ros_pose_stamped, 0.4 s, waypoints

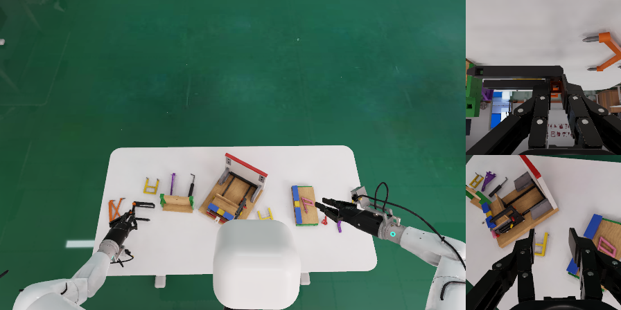R 490 -318 277, 53 64 -56, 55 -76 -35, 38. L 496 443 45, 77 -4 -64, 5 100 0, 12. Camera 75 8 1393, 47 1 -88, 4 -100 1
right_pose: {position: {x: 0.4897, y: -0.3182, z: 0.2768}, orientation: {x: -0.862, y: -0.194, z: -0.371, w: 0.287}}
right_gripper: {position: 0.0384}
left_pose: {position: {x: 0.4958, y: 0.4425, z: 0.0454}, orientation: {x: 0.022, y: 0.905, z: -0.010, w: 0.424}}
left_gripper: {position: 0.0119}

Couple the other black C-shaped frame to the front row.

right_pose: {position: {x: 0.4877, y: -0.2163, z: 0.2466}, orientation: {x: -0.860, y: -0.162, z: -0.338, w: 0.347}}
right_gripper: {position: 0.0379}
left_pose: {position: {x: 0.5154, y: 0.3889, z: 0.1334}, orientation: {x: 0.025, y: 0.940, z: -0.091, w: 0.328}}
left_gripper: {position: 0.0000}
